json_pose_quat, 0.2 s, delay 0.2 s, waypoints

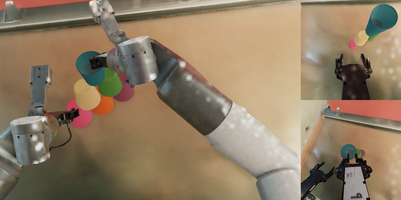R 643 86 301, 59 34 -73, 35 -92 -15, 22. L 541 218 220, 59 0 -81, -4 -100 -2, 69. Camera 177 32 974, 43 -7 -90, -16 -99 0
{"right": {"position": [0.643, 0.086, 0.301], "rotation": [0.135, -0.919, -0.140, -0.344], "gripper": 0.022}, "left": {"position": [0.541, 0.218, 0.220], "rotation": [0.005, -0.951, 0.020, -0.309], "gripper": 0.069}}

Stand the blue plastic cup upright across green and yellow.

{"right": {"position": [0.624, 0.089, 0.336], "rotation": [0.130, -0.915, -0.144, -0.352], "gripper": 0.070}, "left": {"gripper": 0.070}}
